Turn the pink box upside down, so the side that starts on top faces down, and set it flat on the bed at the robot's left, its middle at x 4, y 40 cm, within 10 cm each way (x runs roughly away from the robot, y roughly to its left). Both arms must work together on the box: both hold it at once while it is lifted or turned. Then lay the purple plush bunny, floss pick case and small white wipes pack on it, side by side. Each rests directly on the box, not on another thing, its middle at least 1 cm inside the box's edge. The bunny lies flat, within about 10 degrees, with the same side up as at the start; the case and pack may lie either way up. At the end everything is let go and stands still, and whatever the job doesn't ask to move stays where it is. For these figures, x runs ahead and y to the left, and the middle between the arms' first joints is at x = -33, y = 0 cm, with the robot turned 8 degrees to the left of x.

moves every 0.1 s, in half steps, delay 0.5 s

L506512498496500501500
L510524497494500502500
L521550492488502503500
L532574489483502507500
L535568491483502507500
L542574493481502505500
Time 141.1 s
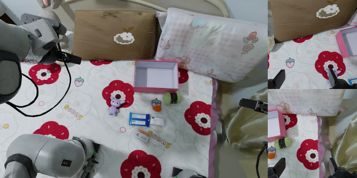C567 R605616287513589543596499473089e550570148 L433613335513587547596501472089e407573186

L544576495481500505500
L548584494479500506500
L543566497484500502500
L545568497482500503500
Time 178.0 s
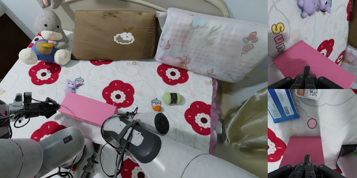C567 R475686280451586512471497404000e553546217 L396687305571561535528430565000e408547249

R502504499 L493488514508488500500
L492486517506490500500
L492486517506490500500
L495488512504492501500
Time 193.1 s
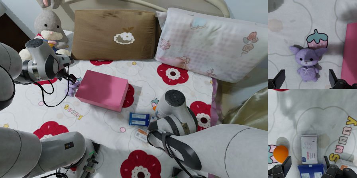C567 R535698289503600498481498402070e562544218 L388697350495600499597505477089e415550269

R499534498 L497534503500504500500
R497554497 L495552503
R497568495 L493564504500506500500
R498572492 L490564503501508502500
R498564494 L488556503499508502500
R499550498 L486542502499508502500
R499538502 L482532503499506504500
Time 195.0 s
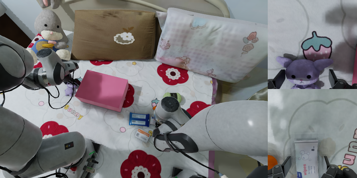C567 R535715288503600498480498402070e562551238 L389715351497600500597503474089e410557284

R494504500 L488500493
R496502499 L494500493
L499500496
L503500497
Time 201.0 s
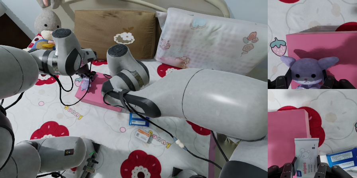C567 R479678323497600497595502469041e553556247 L427681346497600498596503471061e426546251

R498512532509498494490 L518520514502498493490
R498512532509500494490 L518520514502498493490
R498510532509500494490 L518518514502498493490
R498510532511500493490 L518518512502498493490
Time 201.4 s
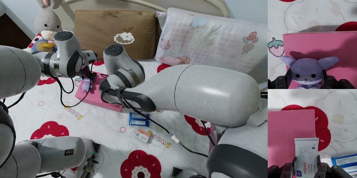C567 R476682325497600496596502471041e552559251 L427684346497600499596502471061e425546252

R498510532511500495490 L518518512502500493490
R496506532511500495490 L518516512503500495490
R496500532511500495490 L518516512503500495490
R498498532511500495490 L518514512503498495490
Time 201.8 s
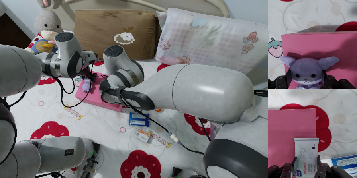C567 R476684325497600495596501472041e551561252 L427685346497600499596502471061e425546253

R498496533511502495490 L516514512503498495490
R498496533511502495490 L516514512503498495490
R498496533511502495490 L513512511503500495490
R496496526509502496490 L510510506
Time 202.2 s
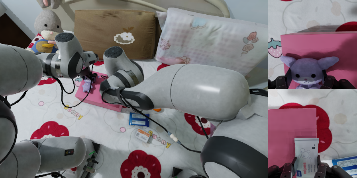C567 R476686325498600495596501472041e551562253 L428686346497600498596502471061e425546254

R496498516505502497490 L503506503
R498500507
hold
hold
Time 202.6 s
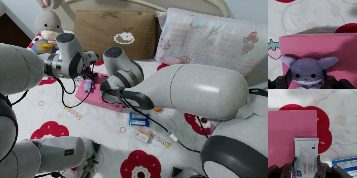C567 R476686326498600496596501473041e551562254 L429686347498600500596502472061e425546255

hold
hold
hold
hold
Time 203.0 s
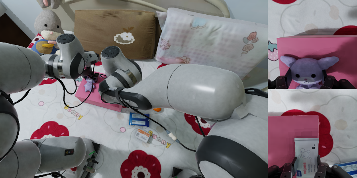C567 R475686329500600500596500472041e549562254 L430687348499600500596501473061e425546256

R501498498500500500518 L500502500499502498518
R501498498500500500518 L500502500499502498518
R501498498500500500518 L500502500499502498518
R501498498500500500512 L498500501500502500513
R501490498 L496490501
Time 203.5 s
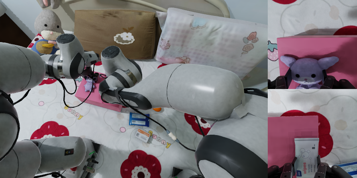C567 R475686329500600500596500472041e549563254 L430687348499600500596501473061e425546256

R501482498 L496480501
R503464495500498500500 L494460502
R507450488498494501500 L494440502
R515440471496486499500 L482412503
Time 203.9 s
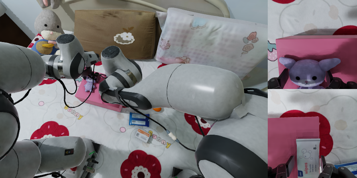C567 R475686329500600500596500472058e549563254 L430688348500600500596500473078e425546256

R523438455491478498500 L469390500
R522452457491480498500 L470404497
R530470442487476499500 L453408496501500502511
R535486429485470500500 L441414495500500500511
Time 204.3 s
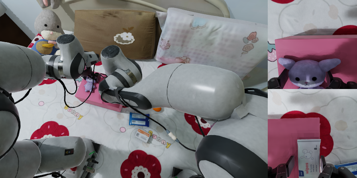C567 R475684330500600501596500472058e550562253 L430687348500600500596500472078e425546255

R535494429484470500500 L441426495500500500511
R538494424485468500505 L430426500
R539492421485466500505 L423428500
R539492421486466502505 L421432498
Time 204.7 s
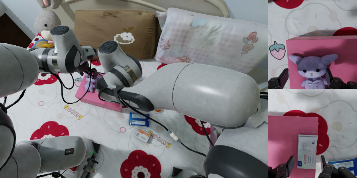C567 R476677328502600500598498479058e551559250 L428678349500600500596500472079e426546250

R543492418484466500500 L413430498
R545494418484464500500 L409428499
R542496423485466500500 L413430498
R544502416484462500508 L412432496
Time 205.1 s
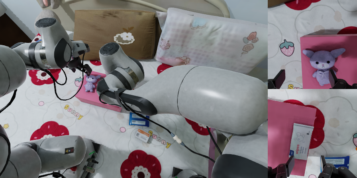C567 R481677320505600495600495496063e553557247 L418670351501600500596499471089e425546246

R546508409484458500508 L412432496498500507500
R551516402481452499508 L424440493498500507500
R553522401481450499500 L436448492498500507500
R553526401481450499500 L456460489496502507500
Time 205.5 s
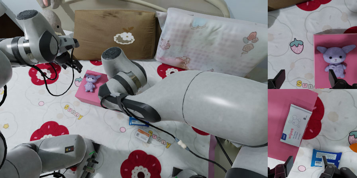C567 R485678313507599490599494512063e554554243 L409664352502600501596498472089e424546245

R553528403481450499500 L470470487496502507500
R554528405481450499500 L478474487496502507500
R554528407481450499500 L480478487496500507500
R555528409483450498500 L480478487496500507500
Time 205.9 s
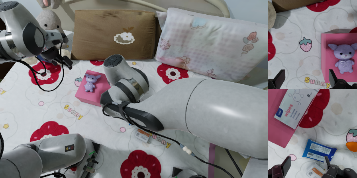C567 R490681303512598486594493533071e555552240 L399658354503600501596498472089e423546244

R556528413483448498500 L480478487496500507500
R543516437489462499500 L485478490
R542514446491464498500 L492482494
R540512454494466500500 L498488494
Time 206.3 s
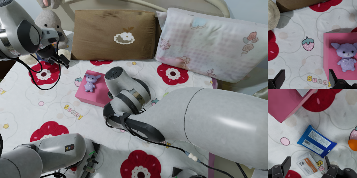C567 R496687291519596481582495557071e555551237 L396656354503600501596498472089e423546244

R538514455494466500500 L505494497
R532510465496474501500 L508500498
R527508470498478501500 L506504498
R524506475498480501500 L503506497
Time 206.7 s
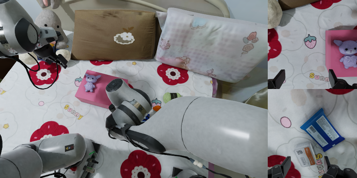C567 R502692279525594477568500573071e555550235 L394655353500600499596500471089e423546244

R524506475500480500500 L501506496
R523506477500482500500 L499506496
R521504478501482502500 L499504496
R516502483501486502500
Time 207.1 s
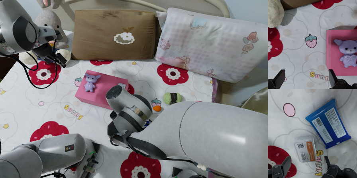C567 R506694273529593476557503582071e554550234 L394653353499600500596500472089e423546243

R516500483501486502500
R518500483501484502500
R516500483501486502500
R515500488501488502500
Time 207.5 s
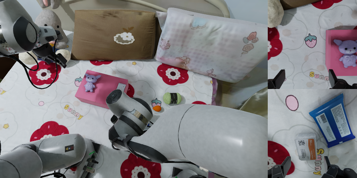C567 R507696271531592476552504585071e554550234 L394653352500600499596500472089e423546243

R514498490502490501500
R511496495502492501500
R511496495502494501500
R509494496503494503500
